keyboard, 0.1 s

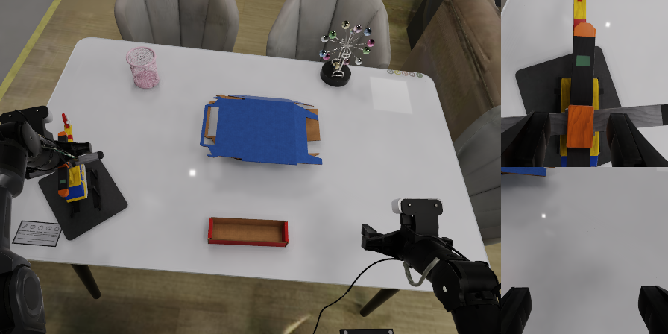R 333 618 231, -1 78 62, 100 0 2, 74. L -355 646 379, -12 90 42, 96 0 28, 40. Camera 814, 8 86 51, 100 -9 0

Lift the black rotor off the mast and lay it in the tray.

L> r1
